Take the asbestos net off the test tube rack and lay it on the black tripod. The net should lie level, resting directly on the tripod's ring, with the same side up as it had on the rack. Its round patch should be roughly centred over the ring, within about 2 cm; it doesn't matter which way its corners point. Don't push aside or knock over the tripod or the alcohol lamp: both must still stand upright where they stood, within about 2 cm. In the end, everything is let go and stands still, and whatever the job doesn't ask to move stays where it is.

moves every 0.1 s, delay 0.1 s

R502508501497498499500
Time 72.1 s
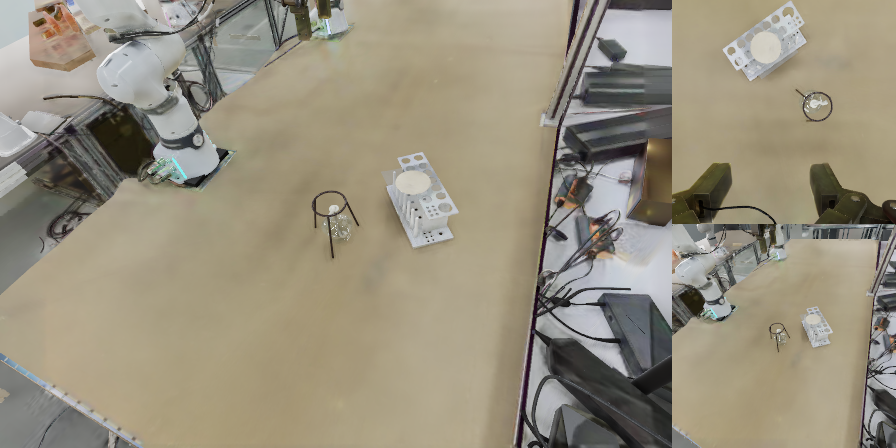C549 R485567419498600500462500407064e379512471

R503516502493496499500
R505530504487493497500
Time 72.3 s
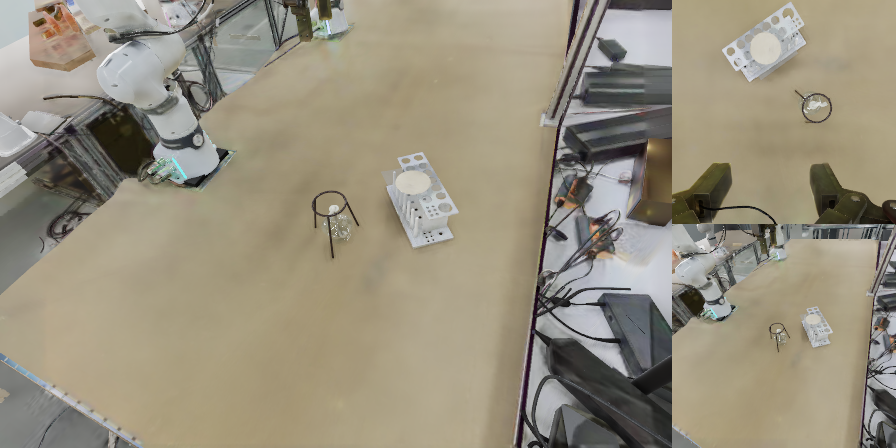C549 R485569419499600498464498407064e378512471

R506537505484492496500
R507544505481491496500
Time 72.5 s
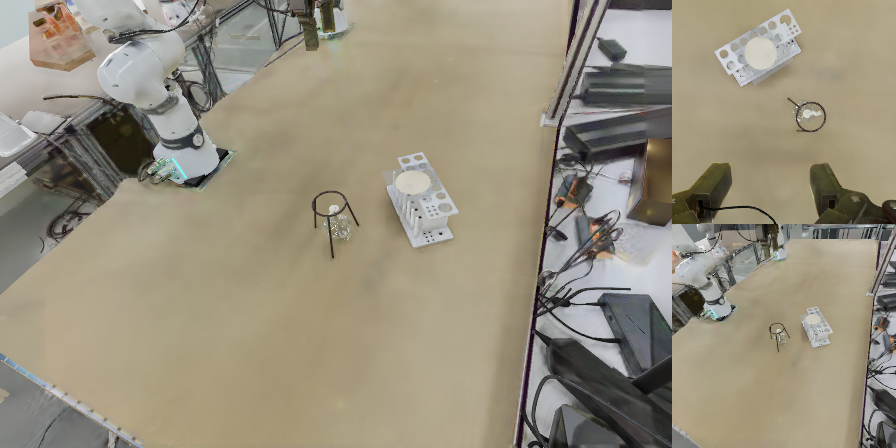C549 R487575420501599488470489405064e375511473

R508545504480490496500
R509544504480489495500
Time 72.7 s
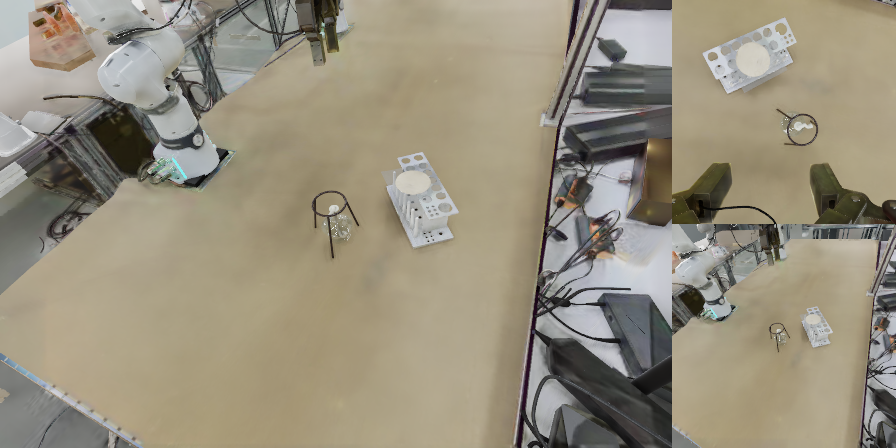C549 R488584421504597475476476406064e370511476

R508542503480489495500
R508540502479490495500
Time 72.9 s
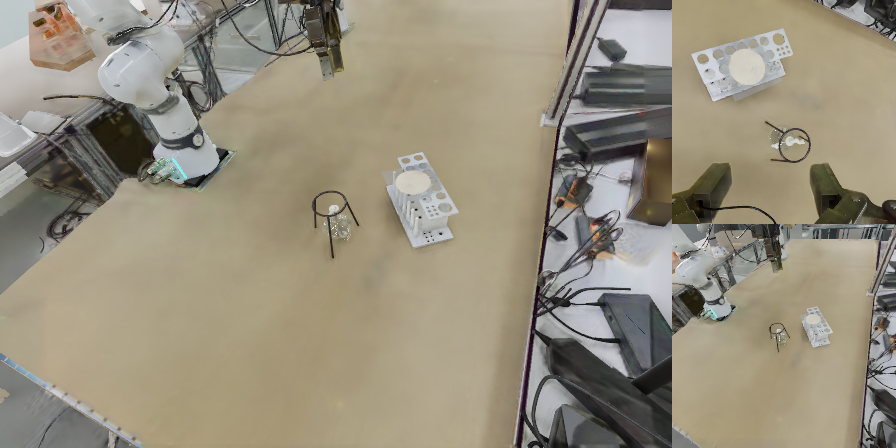C549 R490593422509592462483464408064e368511478

R510539503479490495500
R510538502480489495500
